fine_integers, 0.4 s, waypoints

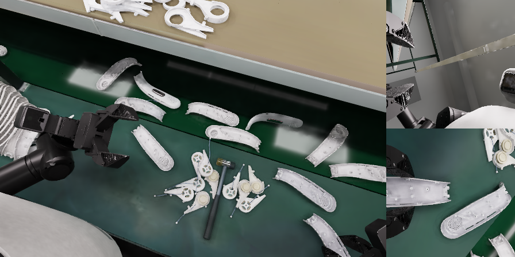R 236 -584 48, 24 24 -94, 71 -70 0, 48. L 252 -49 379, -4 -82 58, -96 -12 -24, 64. Camera 146 -204 759, 38 13 -91, 33 -95 0
23578,-58381,4827,-27405,-11412,-4850,4833,25157,-4948,37937,6259,-8954,16646,6355

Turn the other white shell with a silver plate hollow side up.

23645,-58521,4407,-27400,-11435,-4915,6462,25157,-4948,37937,6266,-8947,16644,6380
